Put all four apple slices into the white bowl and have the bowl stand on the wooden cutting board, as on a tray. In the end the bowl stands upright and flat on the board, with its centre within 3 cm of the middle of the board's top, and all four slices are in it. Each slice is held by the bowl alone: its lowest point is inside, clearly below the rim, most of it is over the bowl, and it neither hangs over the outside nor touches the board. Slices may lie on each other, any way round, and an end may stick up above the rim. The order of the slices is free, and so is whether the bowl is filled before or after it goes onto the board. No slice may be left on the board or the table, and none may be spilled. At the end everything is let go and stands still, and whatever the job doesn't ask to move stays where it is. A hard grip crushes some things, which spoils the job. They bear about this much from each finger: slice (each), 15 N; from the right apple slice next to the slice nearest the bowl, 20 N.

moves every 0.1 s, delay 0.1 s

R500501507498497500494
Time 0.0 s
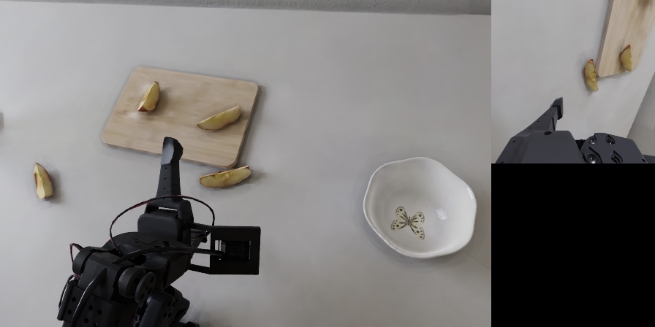C562 R473606289524582552489555418115

R501500513498495500494
R500500524494490499483
R500499534493486498486
R501500537492487498476
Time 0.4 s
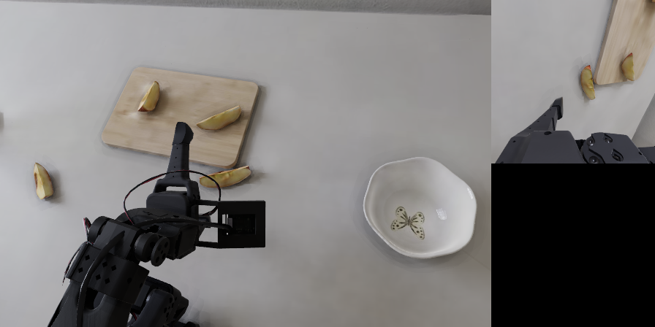C562 R473608295519587546496548412103

R501500537492487498483
R501498529496490498489
R501497530497491498481
R501499535494490499483
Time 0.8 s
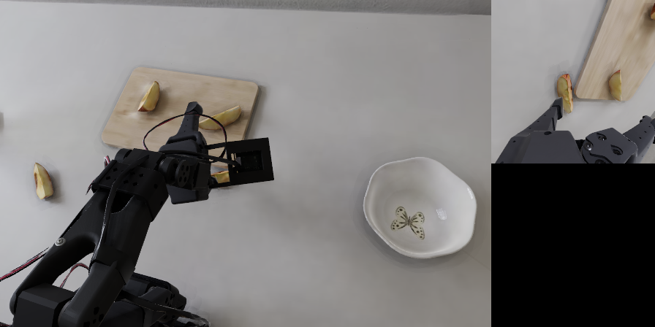C562 R474609308513592538510537408080

R501498532495491499488
R501498528495491499481
R501498526495492499483
R500497523497493499489
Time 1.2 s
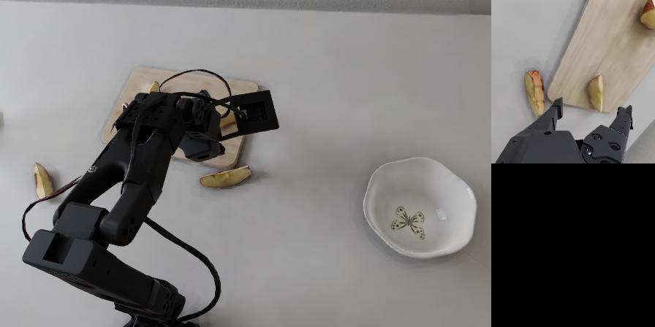C562 R475610320510595530521528406057

R499497519498494499500
R499497515498495499500
R499497513499496499491
R499496511500497499491
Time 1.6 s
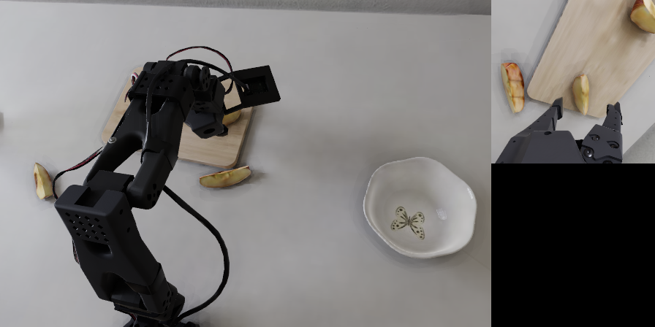C562 R475610326508596526527523407049

R499497509500497499494
R499497509499496499500
R499498509499496500500
R499496509500497499500
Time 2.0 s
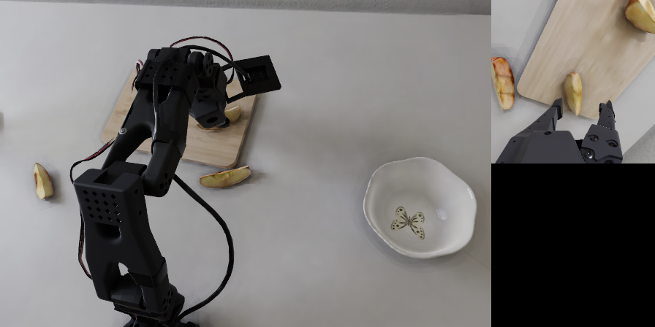C562 R475611329507597524530520407042

R499496506
R498497503
R498497501
R498497501
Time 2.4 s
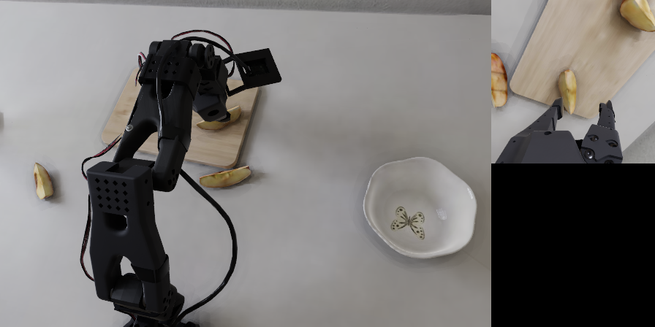C562 R475611331507597523531520407042

R498497502
R499497501
R499498500
hold
hold
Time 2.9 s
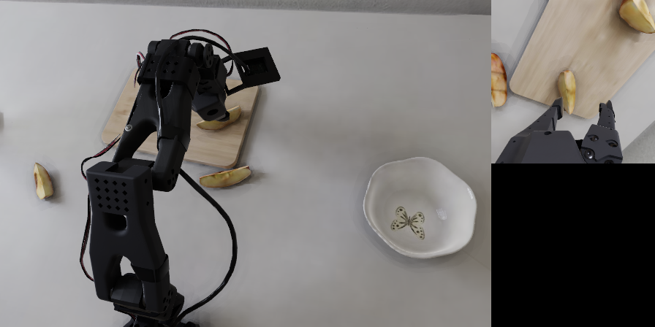C562 R475610331507597524532520408042

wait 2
R500507500498500500500
R499514500496499501500
R499516500496499501500
R499513500
R500510500499499500500
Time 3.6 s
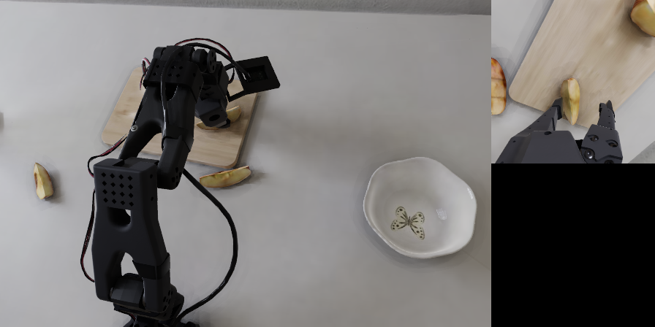C562 R474615331506598520533516407042

R500507499
R500506500498500500500
R500508500
R500507500499500500500
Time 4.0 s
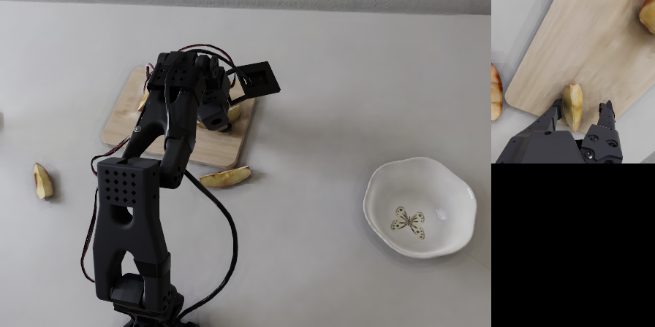C562 R474618331506598518534515407042

R500509499
R500510500498500500500
R499510499
R499509497497500501500
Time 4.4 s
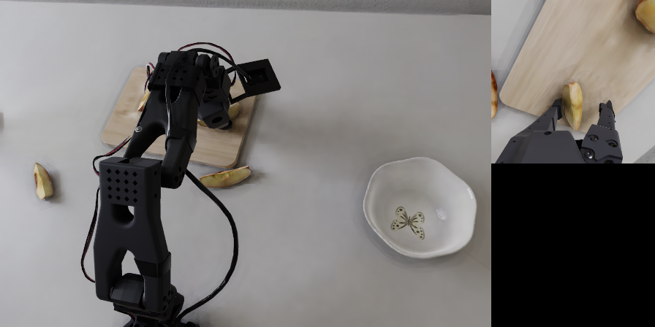C562 R475617332506598520534517407042

R499509496496500501500
R499509496496500501500
R499508496497500501500
R499508496497500501500
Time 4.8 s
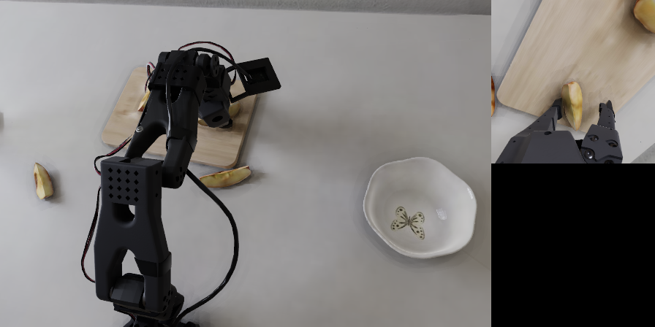C562 R475617333506598521534517408042

R499508496496500501500
R499507496496500501500
R499506497
R499504498
R499501496
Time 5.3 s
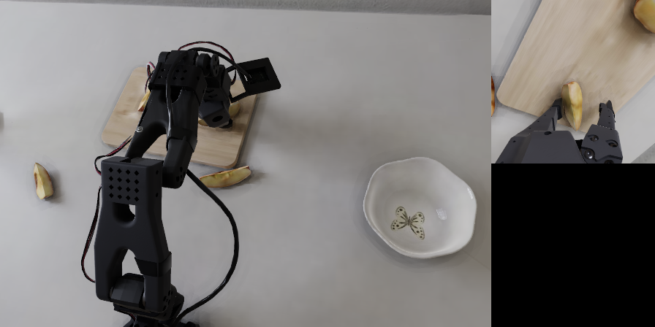C562 R475617333506598521534517408042

R500497494
R500498494498501500495
R500500496498501500495
R501500497499501500493
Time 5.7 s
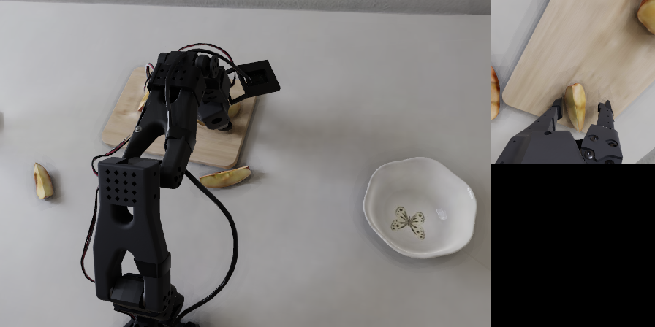C562 R474617332506598519534516407040

R501499498500501500493
R501500498499501500493
R500500498499501500493
R500500498499501500493
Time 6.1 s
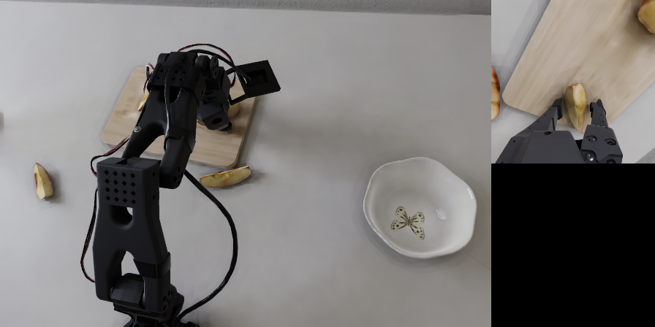C562 R474617331506598519534516407030

R501500499499501500493
R501500499500500500493
R501500499500500500493
R500500500500500500493
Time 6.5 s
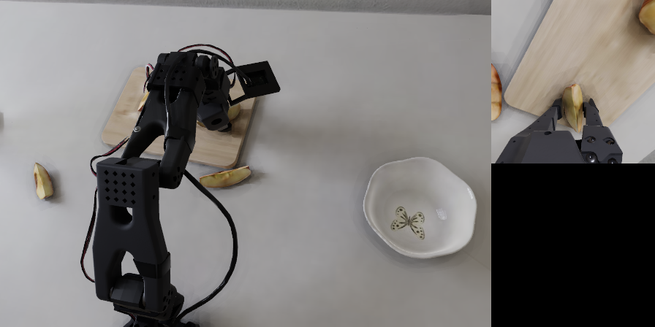C562 R474618331506598518534515407022

R500500501500500500493
R501500500500500500495
R500499501500500500495
R500500501500500500507
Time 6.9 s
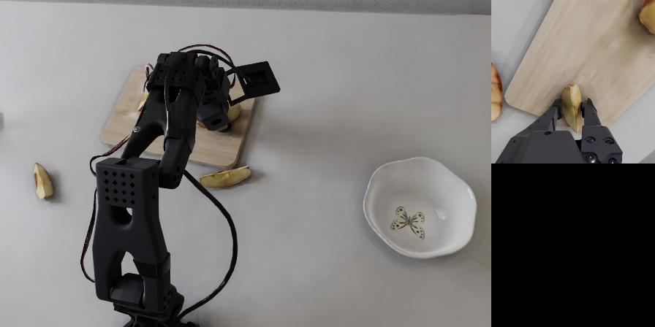C562 R474618331506598518534515407021

hold
hold
hold
R500488501503500499500
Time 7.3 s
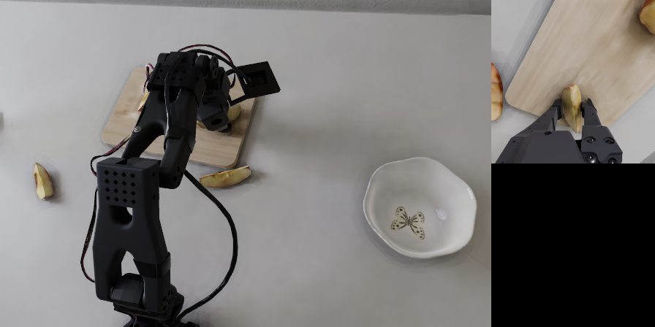C562 R474618331506598518534515407021

R500477501505500499500
R505467498508499497500
R511456500513498495500
R521468493511496494500
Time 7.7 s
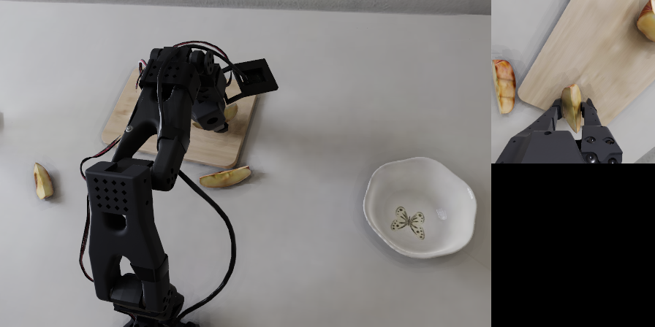C562 R474612329506598519536515408021

R530482486507495492500
R532488484505495492500
R531486485506495491500
R532486485506496490500
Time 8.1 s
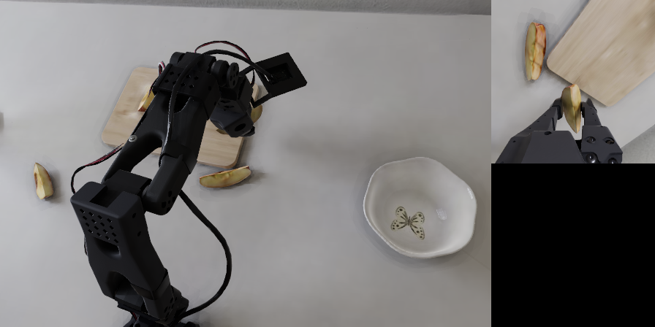C562 R487607321513596523545515412021

R532487485505496490500
R520488493505498493500
R520488493504498492500
R528487488504496490500
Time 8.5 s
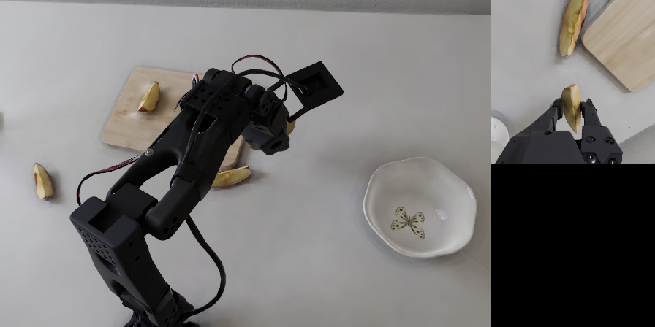C562 R496607315519595523551511415021

R535486484503497488500
R521487492504498491500
R521488492503497491500
R529487487501495489500
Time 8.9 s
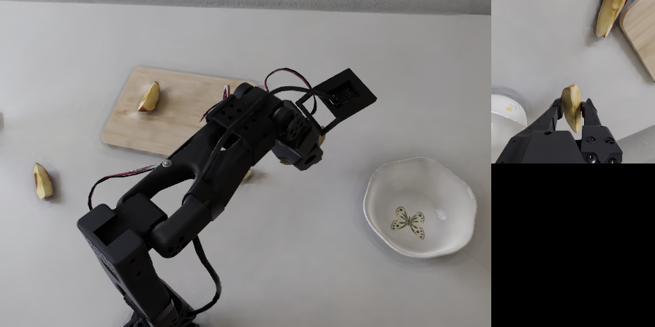C562 R505606310525594523554506416021

R535486483501496488500
R522487493502498491500
R523486493502497490500
R531485487500495488500
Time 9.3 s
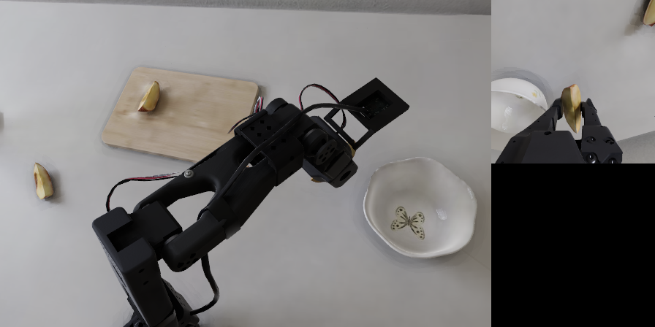C562 R514605303531593521559499419021

R537484483499496487500
R523485492501497490500
R522486492500496490500
R530486486497493488500
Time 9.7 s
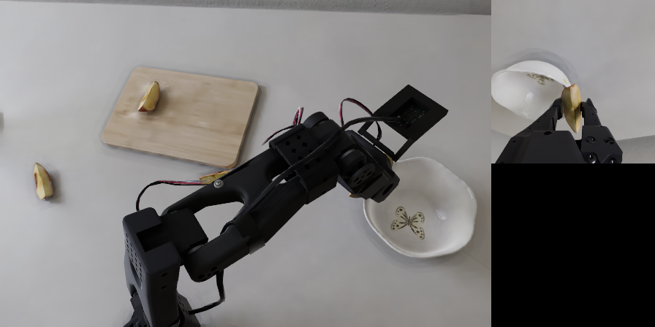C562 R524604298538590520563490423021

R535485482496494488500
R529495486496494491500
R525506488496495494500
R516512493497497497500
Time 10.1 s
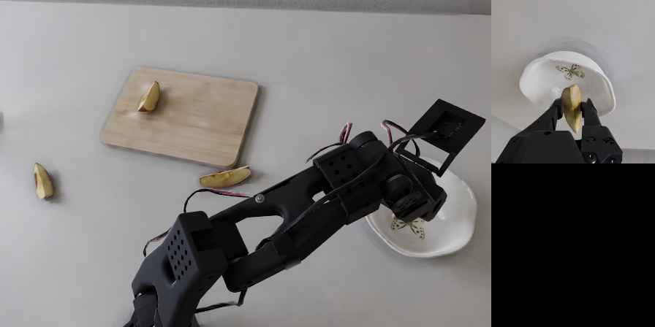C562 R534607291542589515569479431021

R509510499499499498500
R506509502500499499500
R507508503501499498500
R507498503501499496514
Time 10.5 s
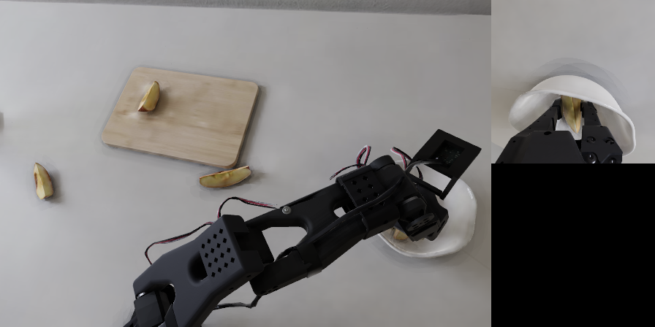C562 R536617289536593511571481432021

R506492502502499495510
R504491503502499495507
R504491502501499496500
R504491503501499497500
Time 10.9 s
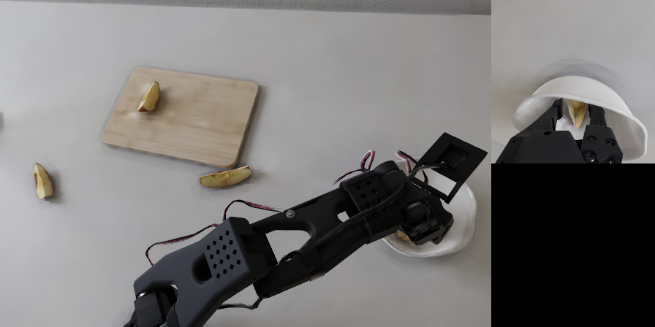C562 R537617289538592512570480431030

R504491503501499496500
R503484502502500495500
R502478502502500494500
R503468502503500492500
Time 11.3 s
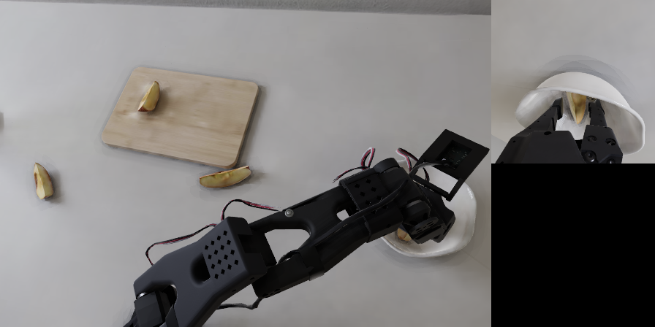C562 R538614289540591512570479432030

R502463501503500491500
R501467500503500492509
R501474499502500495509
R500487499501500498507
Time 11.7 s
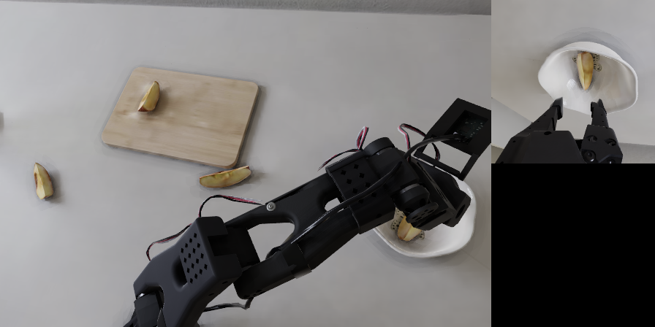C562 R538602290549586516568475431035

R502490501501500496500
R501497500
R501496499
R501496499
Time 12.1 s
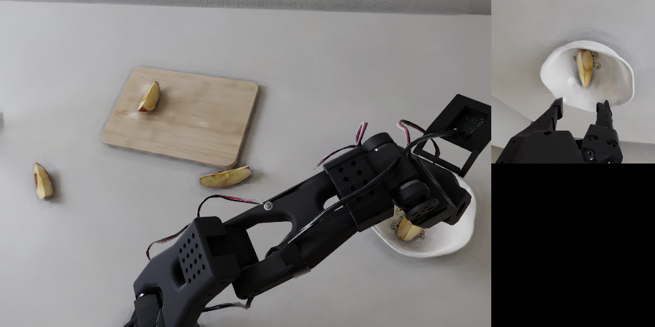C562 R538601289549586516568474431039

R502496500
R501497501
R501497500
hold
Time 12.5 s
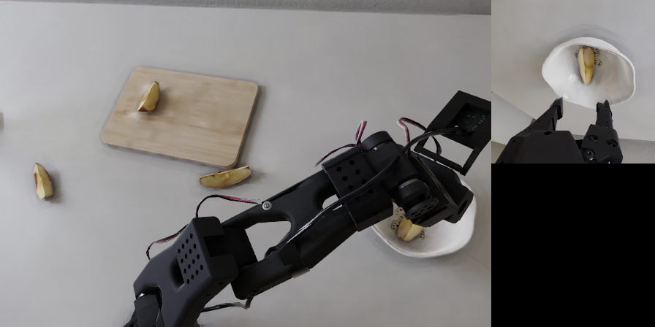C562 R538600290551585517567474431039

hold
R499500503501500500500
R496501511502499501500
R490502521503498502500
R484502534504495502500
R478503541506495503500
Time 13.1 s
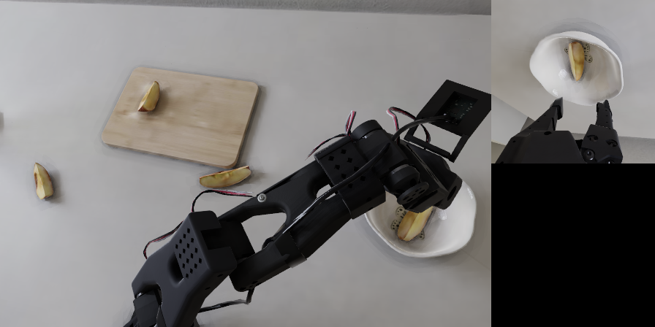C562 R536600295549585520570476433039

R471503547507494503500
R464504551507493505500
R456504552507492506500
R449503551508492507500
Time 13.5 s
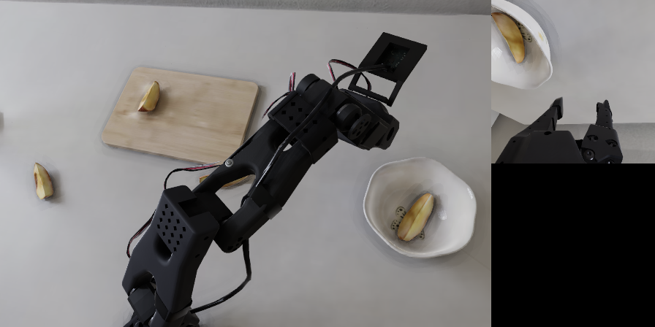C562 R522601315541585533578486439039

R442504548507492508500
R437504543507491509500
R432505537506491510500
R430505530505492510500
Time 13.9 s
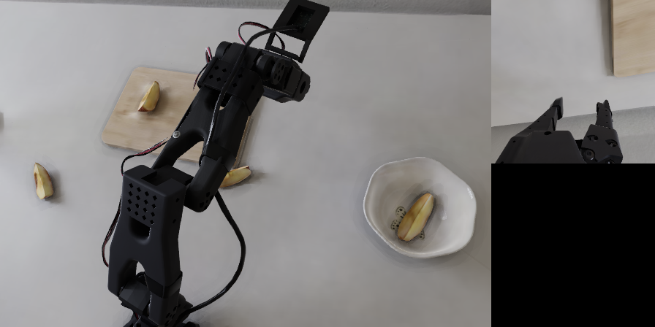C562 R497603334526585546586501449039

R429504523504492510500
R432503516503492510500
R436503510501493510500
R442502504501494509500
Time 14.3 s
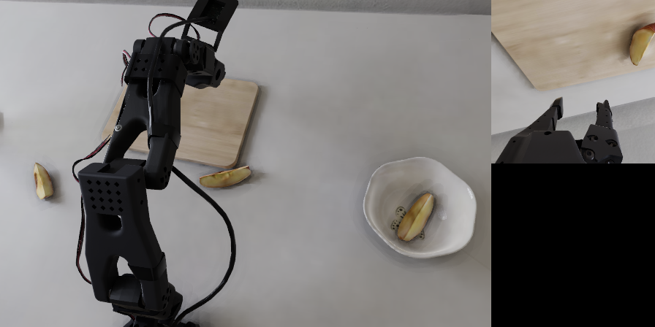C562 R468605343508585552590516460039

R450502500500495508500
R459501499500496506500
R470502498500497505500
R483501498500499503500
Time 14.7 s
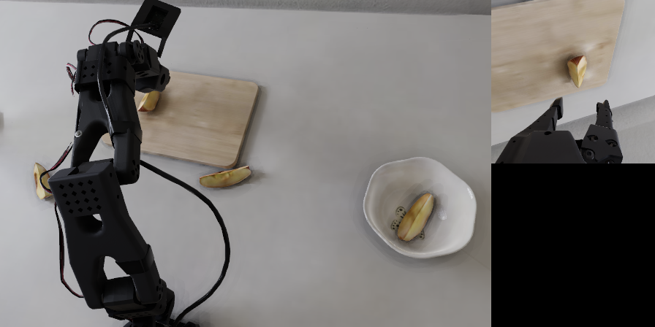C562 R449605343495585552591525468039

R494500500
R498501500
R498500500
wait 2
R498507500498501501500
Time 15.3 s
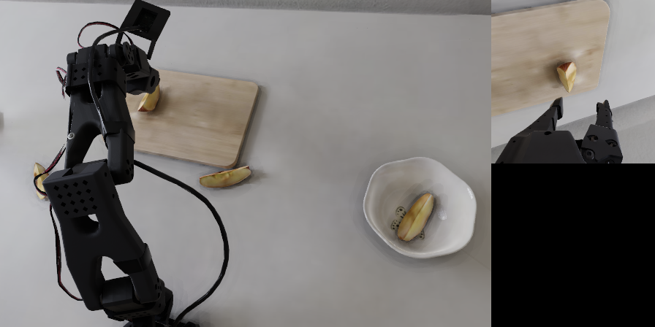C562 R446605343494585552591526468039

R498515499496500500500
R499519499495500500500
R499517500496500500500
R499509501
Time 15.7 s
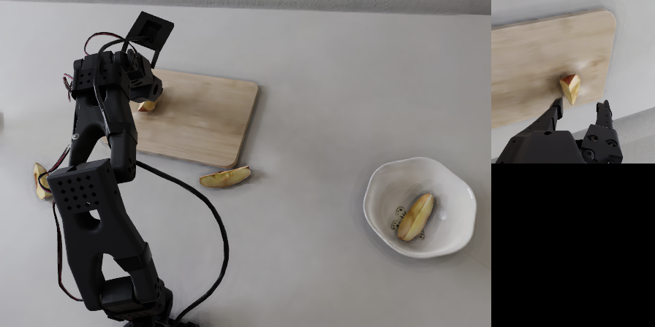C562 R446611342494588547591524467039

R499507501
R499508502500500500500
R499510499497500500500
R500507499
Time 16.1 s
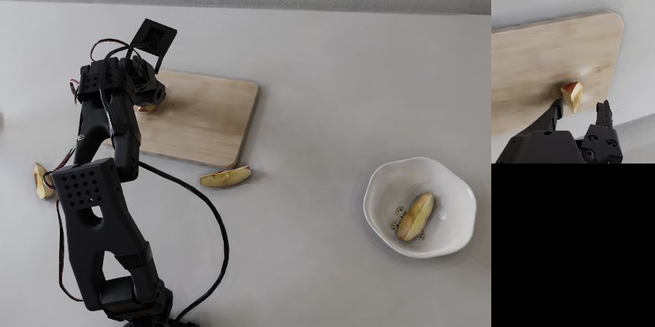C562 R446615343494589546591524466039

R499504500
R499507499498500500500
R500509499
R499508500498500500500
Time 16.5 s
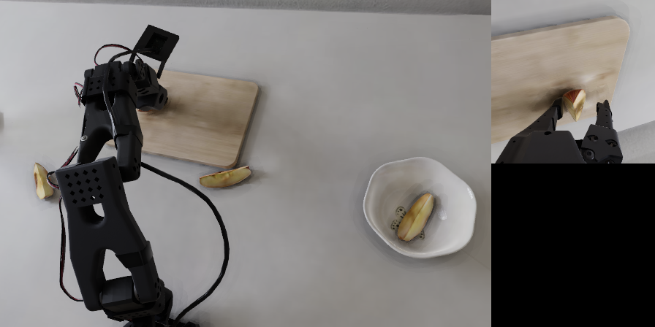C562 R446617342494589544591523466039

R499505500498500500495
R500505499498500500495
R500504498498500500493
R500504497498500500493
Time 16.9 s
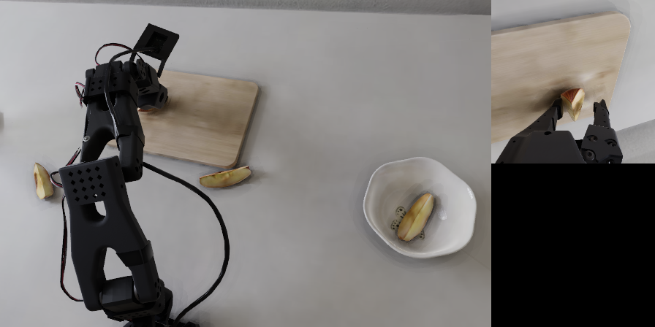C562 R446617344494589546591523466035

R500504498498500500493
R500504498498500500493
R499503499499500500493
R499503498499500500493
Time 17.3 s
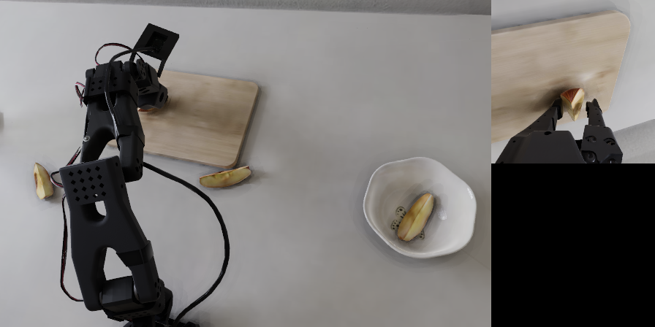C562 R446617344494589546591523466026

R500502498499500500493
R500502498499500500493
R500502499499500500493
R500502499499500500495
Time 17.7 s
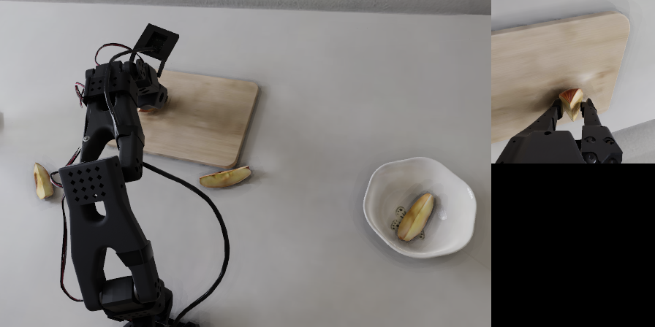C562 R446617344494589546591523466021

R500501499499500500495
R500501500500500500507
hold
hold
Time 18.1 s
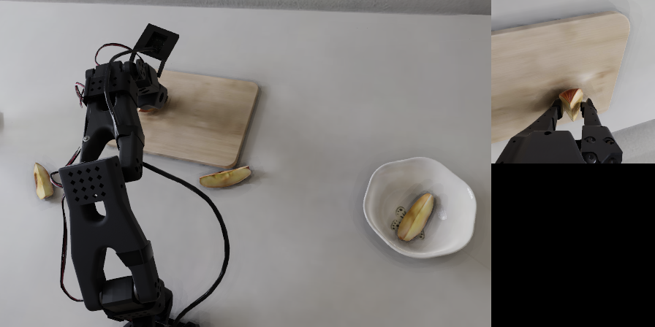C562 R446617344494589546591523466021

hold
R500490500502500500500
R501480500504500501500
R504468499508500500500
R507458500511500500500
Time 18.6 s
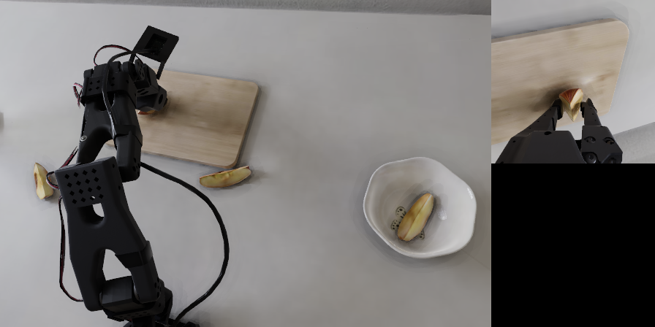C562 R446615342494590544591523466021

R519466495509501498500
R529479488505502495500
R533485487504502494500
R532485487504502494500
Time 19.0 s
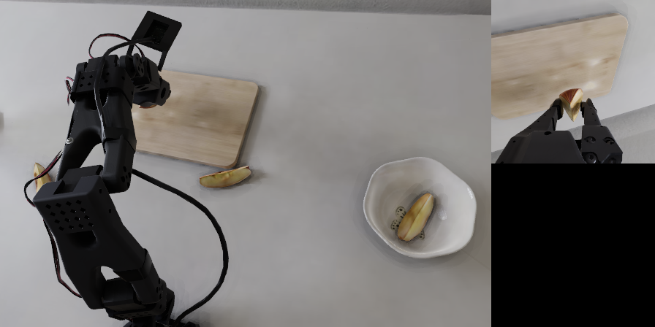C562 R452606337497587549592522466021

R533486486503503494500
R534486486503504494500
R534487486503504494500
R535487486502504493500
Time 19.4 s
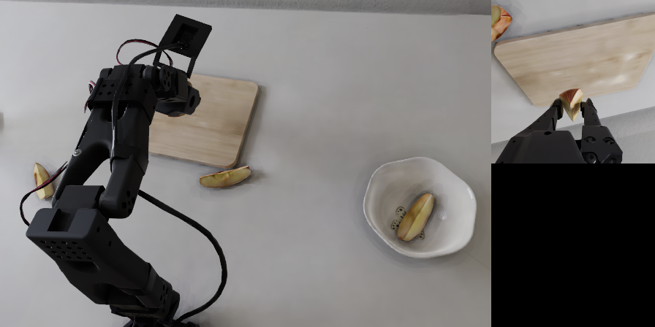C562 R465604330506588548591514462021

R534487486502504493500
R534487485502505493500
R534489483500506494500
R535490483500506493500
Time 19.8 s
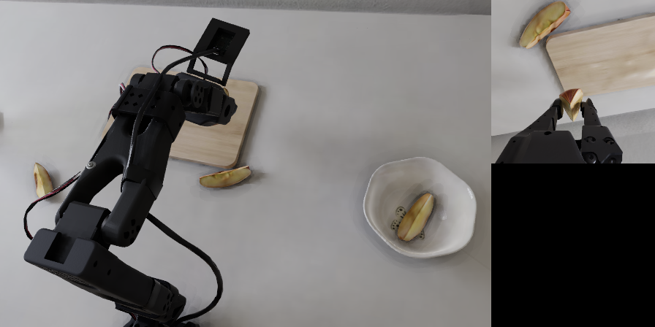C562 R478601324516587546589507456021

R535490484500506493500
R534491483500506493500
R534491483500506493500
R535491483500506493500
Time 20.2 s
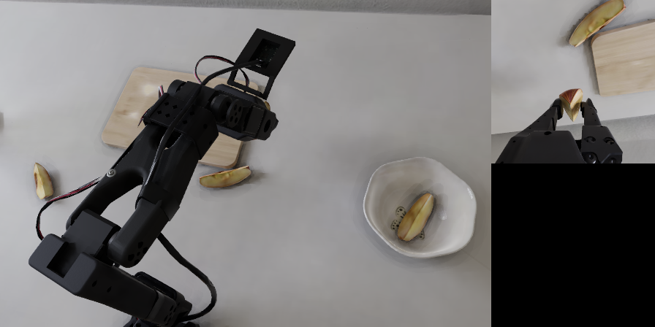C562 R492600317526587541585499448021

R535492483498506494500
R535492483499506494500
R535491484499505493500
R536492484499504493500
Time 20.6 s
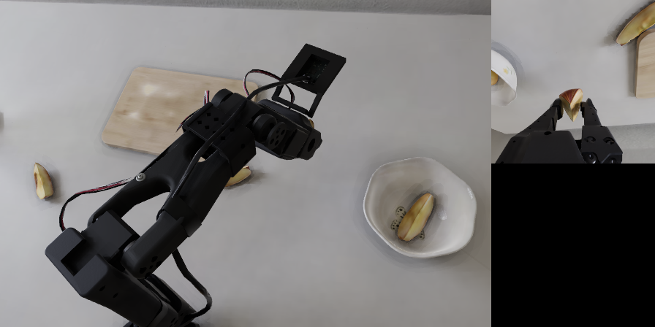C562 R505601309534588533580491441021

R536493483499505493500
R536493483498504494500
R536492483497503494500
R536492483498503493500
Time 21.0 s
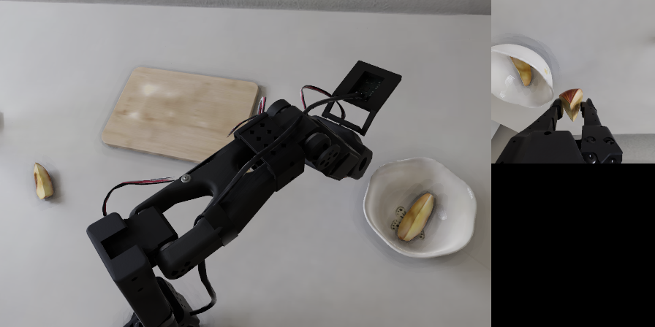C562 R518602303539588526576484437021

R535495482497502494500
R534499482496502496500
R528497486498501496500
R518503492499500497500
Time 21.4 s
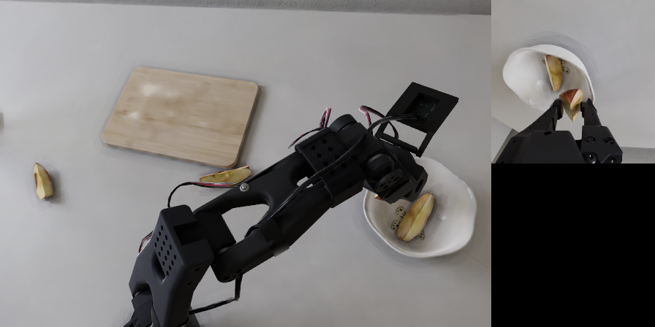C562 R530605296541589518574479436021

R512511496499500499500
R508516497498500501500
R507511498499500500500
R506502498500499498514
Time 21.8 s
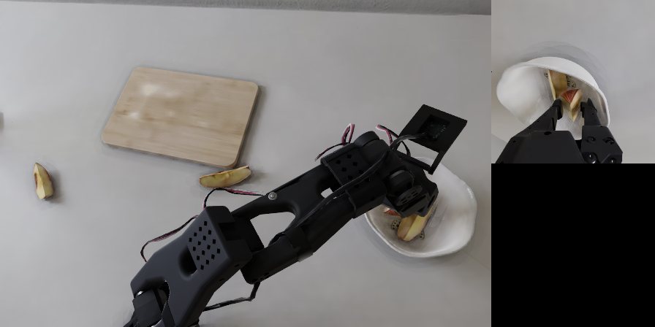C562 R533613294536592514575481437021

R506493499501499497510
R506489499501500496507
R505491500501500496500
R504492500501499496500
